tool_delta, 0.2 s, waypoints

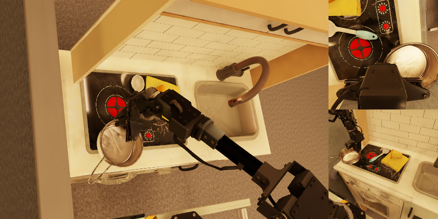R 322 623 198, 0 100 0, -2 0 -100, 7. Camera 700, 54 78 31, 82 -57 0

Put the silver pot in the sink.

R560499490500500512493
